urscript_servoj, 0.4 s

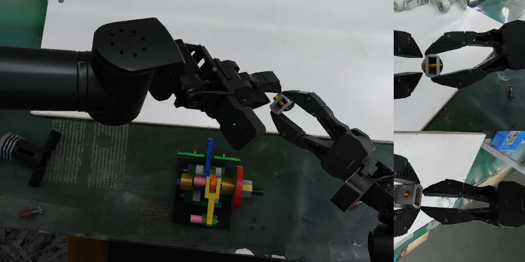R joints -153 -152 168 -131 6 -7 48, 404 -139 176, 62 74 -26, 69 -35 63, 40. L joints -116 31 -118 -116 31 17 -23, 422 -105 190, 26 -62 -74, -53 55 -65, 24. Camera 203 9 893, 18 2 -98, 9 -100 0
servoj([-2.6755, -2.6461, 2.9256, -2.2915, 0.1120, -0.1188, 0.8373]) # right
rq_move(161) # right
servoj([-2.0201, 0.5332, -2.0521, -2.0307, 0.5420, 0.3051, -0.4041]) # left
rq_move(199) # left

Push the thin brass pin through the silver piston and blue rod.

rq_move(255) # right
servoj([-2.0037, 0.5099, -2.0535, -2.0127, 0.5376, 0.3101, -0.3938]) # left
